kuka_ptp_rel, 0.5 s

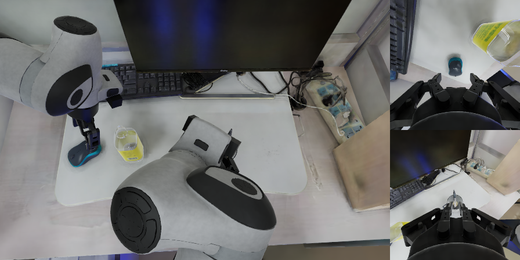R joints -8 -32 58 -154 -17 137 54, 343 -72 261, 48 -40 -78, -63 -77 0, 20. L joints 6 12 -17 -130 22 125 -10, 466 258 150, -20 29 -94, -88 -48 4, 78. Camera 149 2 803, 41 -5 -91, -11 -99 1

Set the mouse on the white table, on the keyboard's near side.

R: GRIP(19.6)
L: PTP_REL {A1 0.01, A2 0.06, A3 0.03, A4 -0.01, A5 0.05, A6 0.03, A7 -0.01}
L: GRIP(77.7)
